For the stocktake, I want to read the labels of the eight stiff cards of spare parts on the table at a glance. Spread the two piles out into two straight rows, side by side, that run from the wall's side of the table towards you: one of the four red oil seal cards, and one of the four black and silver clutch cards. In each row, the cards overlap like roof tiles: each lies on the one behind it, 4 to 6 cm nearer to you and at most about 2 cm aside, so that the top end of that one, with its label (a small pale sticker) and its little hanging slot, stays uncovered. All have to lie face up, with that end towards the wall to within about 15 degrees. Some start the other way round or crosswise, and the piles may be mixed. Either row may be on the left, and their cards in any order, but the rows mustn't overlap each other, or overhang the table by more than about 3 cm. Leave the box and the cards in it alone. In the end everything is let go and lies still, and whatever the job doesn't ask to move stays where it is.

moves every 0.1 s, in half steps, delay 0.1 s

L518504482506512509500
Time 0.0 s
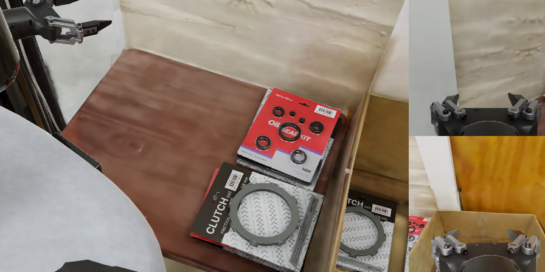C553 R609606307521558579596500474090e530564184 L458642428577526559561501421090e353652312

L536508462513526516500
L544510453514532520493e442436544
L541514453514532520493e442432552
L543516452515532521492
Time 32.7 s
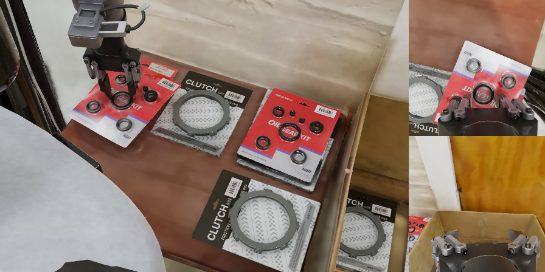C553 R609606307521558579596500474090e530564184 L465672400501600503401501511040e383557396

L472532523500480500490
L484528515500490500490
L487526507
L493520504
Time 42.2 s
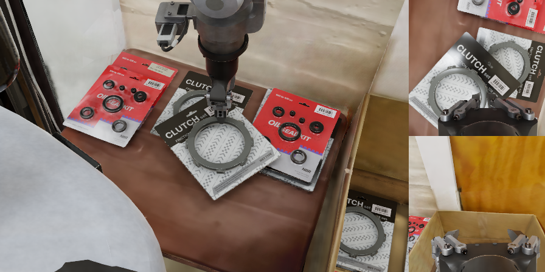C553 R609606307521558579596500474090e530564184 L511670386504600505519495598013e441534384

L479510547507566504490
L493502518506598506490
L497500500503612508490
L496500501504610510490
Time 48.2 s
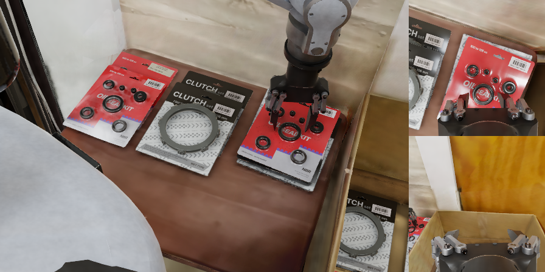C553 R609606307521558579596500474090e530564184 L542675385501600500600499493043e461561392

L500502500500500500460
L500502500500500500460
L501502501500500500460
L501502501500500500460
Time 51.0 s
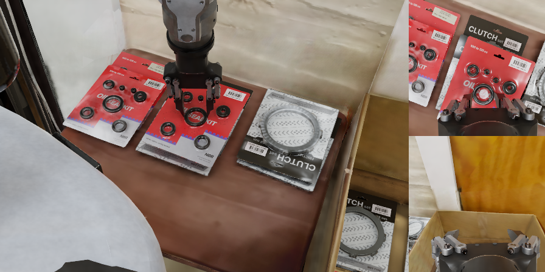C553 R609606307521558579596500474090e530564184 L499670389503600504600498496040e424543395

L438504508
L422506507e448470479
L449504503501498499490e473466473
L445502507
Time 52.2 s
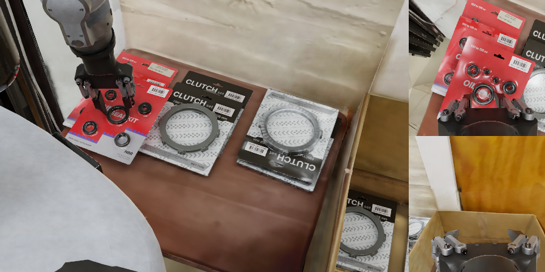C553 R609606307521558579596500474090e530564184 L464673393505600508600495499040e400532384

L456520507503498500490
L462524501503496500490e520480483
L477522500504498499490e548470480
L484514504
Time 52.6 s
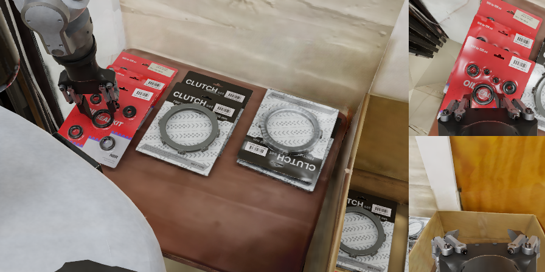C553 R609606307521558579596500474090e530564184 L457677394506599510600494500040e401529381

L489512500
L496508501499500501514e534488492
L497504500499500501513e531486489
L496500504501500501511
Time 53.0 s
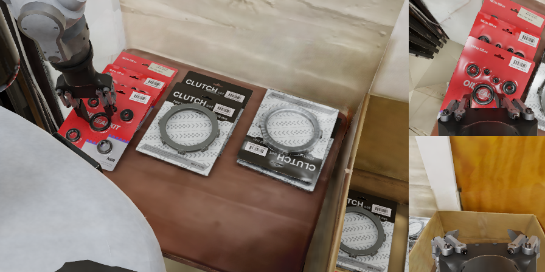C553 R609606307521558579596500474090e530564184 L456679394505599510600495500049e407526380

hold
hold
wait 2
L496458496489500506500
L493416490479500510500
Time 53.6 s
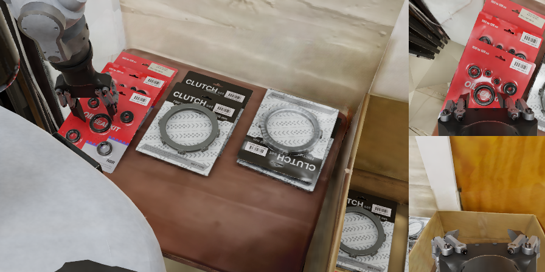C553 R609606307521558579596500474090e530564184 L455678392504600508600496500052e408525378

L507432510492500503500e487466450
L508476514e506484477
hold
hold
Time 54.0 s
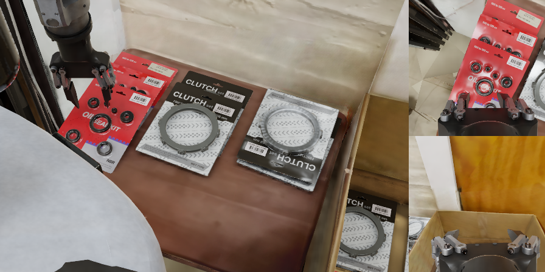C553 R609606307521558579596500474090e530564184 L455668393501600502600499500052e407520371

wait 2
L531498494499496501495
L561498490499490501495
L558498496500492500500
L557500495500494500493
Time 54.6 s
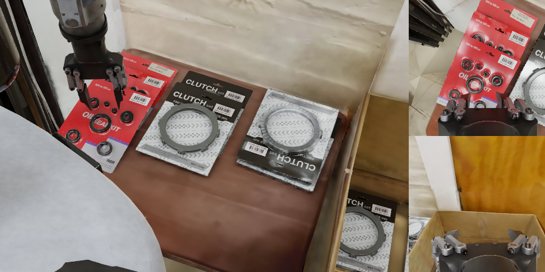C553 R609606307521558579596500474090e530564184 L463668391501600501600499505047e413520372

L565500492500492500494
L578500490500494500500
L551500495
L551500495500496500494
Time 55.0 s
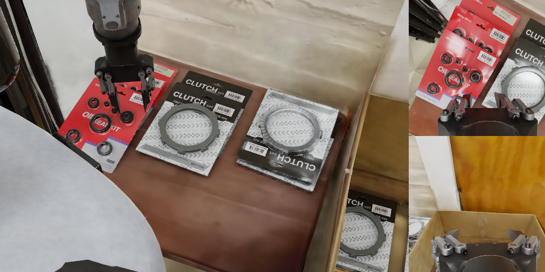C553 R609606307521558579596500474090e530564184 L475668390501600501600499510042e422522374

L562500492500490500494
L578500490500492500500e537524526
L551500495e511526531
L555500490499494499494
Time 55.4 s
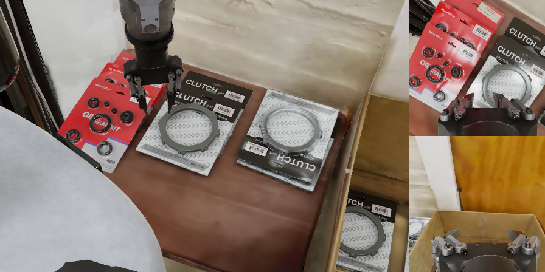C553 R609606307521558579596500474090e530564184 L485668389500600501599500515036e429524376

L565500489500492500495
L578500488500492500500
L551500495e514528528
L551500495500496497500e511534534
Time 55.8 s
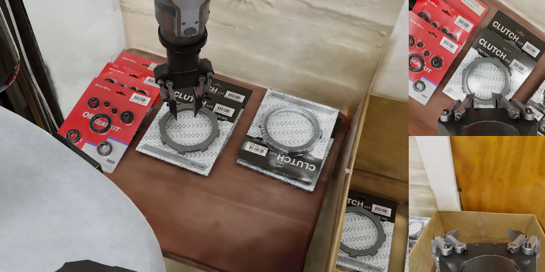C553 R609606307521558579596500474090e530564184 L497668387499600501598500521032e437527378

L567502488497492497500
L579500486499492499500
L552500493e525530520
L552498493500494500500e520536526
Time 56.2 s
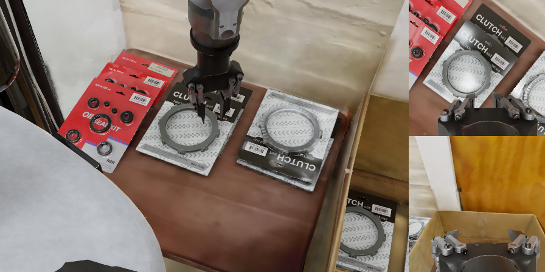C553 R609606307521558579596500474090e530564184 L509668385500600501597500526032e443533382

L564500488497490500500
L576500486499492499500
L552500493
L542500495500494500500e517536523
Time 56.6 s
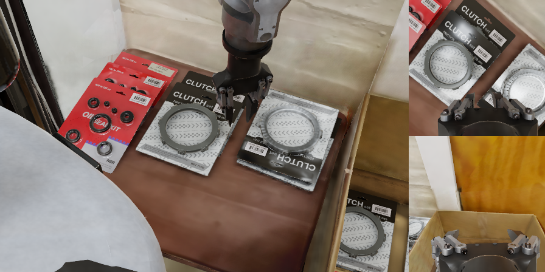C553 R609606307521558579596500474090e530564184 L520668383500600500595500531032e449538384

L540500494500494500500e511542528
L541500487496496499500
L533498493
L527498496500496500500
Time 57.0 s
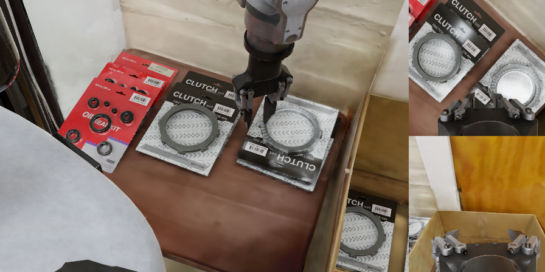C553 R609606307521558579596500474090e530564184 L527668383500600500594500534032e452544387

L521500496e503530520
L517500494e498534527
L517502492496496499500
L517498494
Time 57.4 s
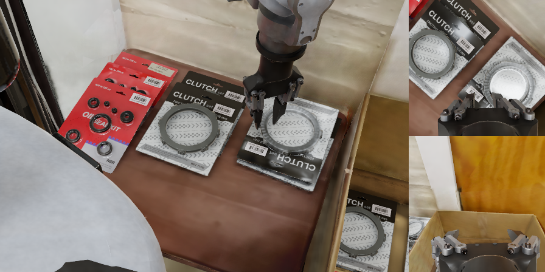C553 R609606307521558579596500474090e530564184 L530668382499600500594501535032e454548390

L517498497
L513500496e500524514
L506500497e494522517
L503500494
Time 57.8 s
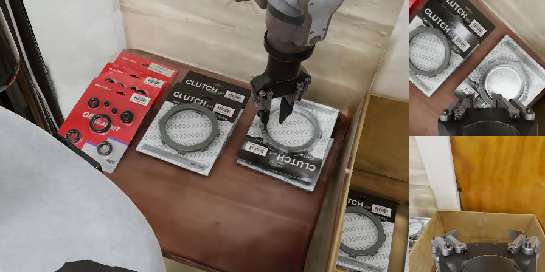C553 R609606307521558579596500474090e530564184 L533668382499600500593501536032e455551390

hold
hold
hold
L497524511501498499500
L494546520501496499500
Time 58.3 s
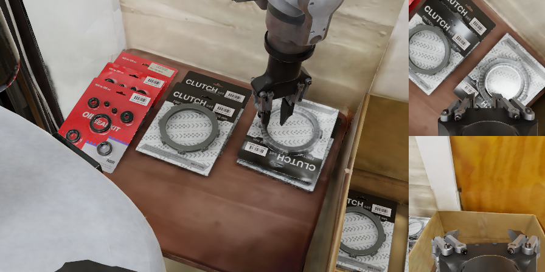C553 R609606307521558579596500474090e530564184 L534669382500600500593500536032e454552392

L489540514
L494528506
L500524503e499530516
L499524501e496532518
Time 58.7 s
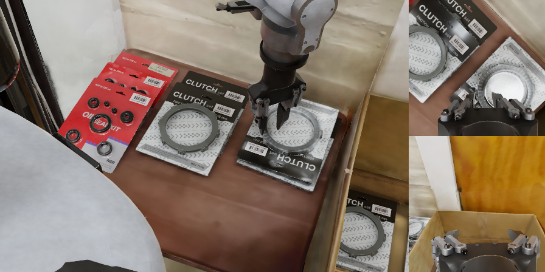C553 R609606307521558579596500474090e530564184 L533676385500600501593499538032e455556394

L499516493
L501506496500500500468
L500502500500500500468
L500500500500500500480
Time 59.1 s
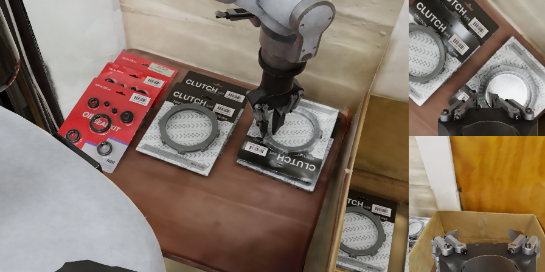C553 R609606307521558579596500474090e530564184 L532678384500600500593500538017e455560395

L500500500500500500488
L501502499500500500488
L501502499500500500488
L500470500
L500440500
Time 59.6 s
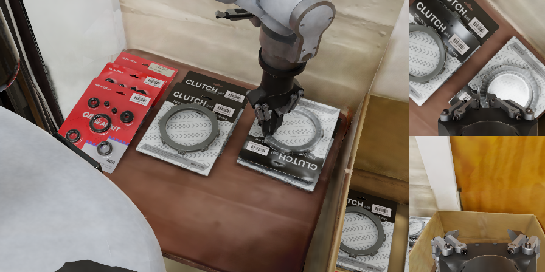C553 R609606307521558579596500474090e530564184 L532677384499600500593501538013e454559395

L507450501
L507480501
hold
hold
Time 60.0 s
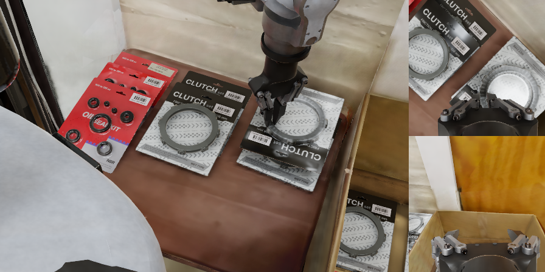C553 R609606307521558579596500474090e530564184 L533671384500600500593500538013e451555395

L472498497501484499490
L442500496503470497490
L426498494503470497490
L425496490503474497490e442468504
L439496490501480499490e460460491
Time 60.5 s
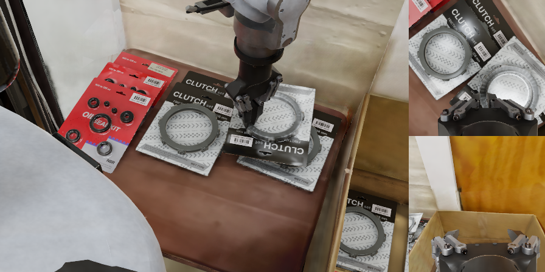C553 R609606307521558579596500474090e530564184 L520671383502600502582497557013e442554398

L436498498506478500490
L431500498504474499490
L435500491501480499490e455468491
L436498493503480497490e466444472
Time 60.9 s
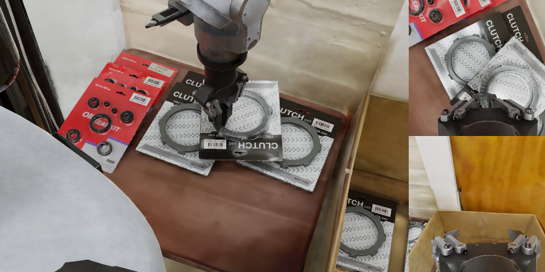C553 R609606307521558579596500474090e530564184 L509671382503600504572495569013e433549398

L429496500506476497490
L431498501503478500490
L463500500500442497490e499450462
L490498501500402494490e530440445
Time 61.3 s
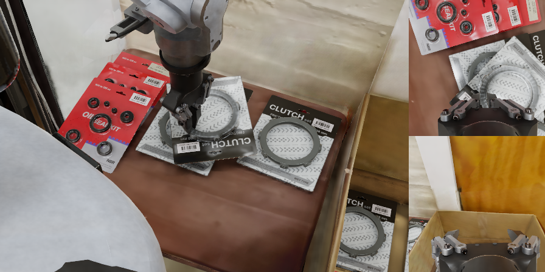C553 R609606307521558579596500474090e530564184 L497671380504600504553494585013e427539392

L497498511500380494490e546434432
L491498514500364494490e548434427
L490498518501350496490e547442428
L486498520500338497490e536456442
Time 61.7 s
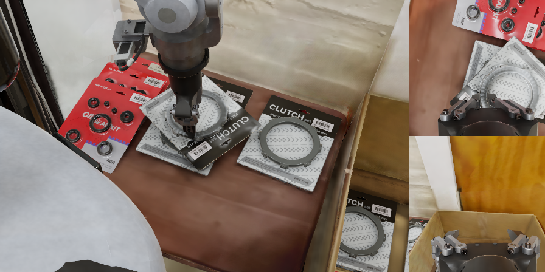C553 R609606307521558579596500474090e530564184 L498671379506600504502496600013e431532385

L482498521500330497490e523470460
L477498520499324499490e509484480
L472498514496322499490e496498499
L470500507493326499490
